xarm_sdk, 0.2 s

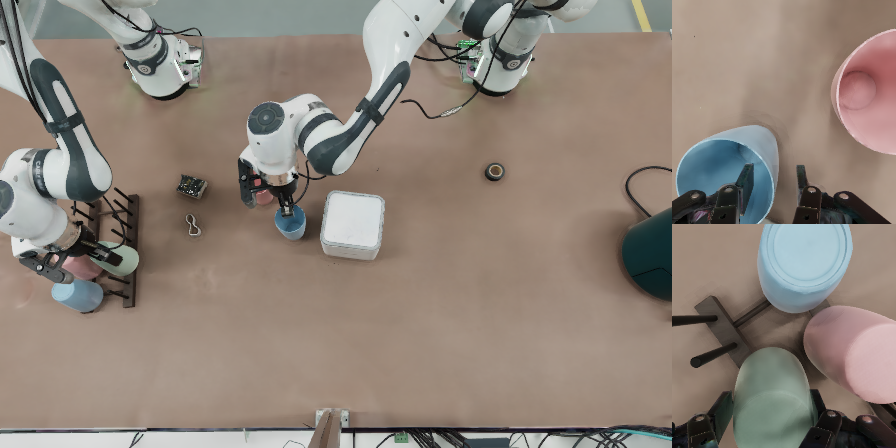R 597 -559 91, 0 0 -100, -42 -91 0, 65. L 468 -104 90, 9 1 -100, -98 -18 -9, 36. Camera 873 34 1054, -35 -1 -94, 0 100 -2
right.set_servo_cartesian([597.2, -559.1, 90.9, 179.9, 0.1, -24.6])
right.set_gripper_position(646)
left.set_servo_cartesian([468.4, -104.0, 90.2, -175.1, -0.6, -79.4])
left.set_gripper_position(359)

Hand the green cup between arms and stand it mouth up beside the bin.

right.set_servo_cartesian([596.1, -559.0, 92.8, 179.9, 0.1, -24.5])
right.set_gripper_position(253)
left.set_gripper_position(362)
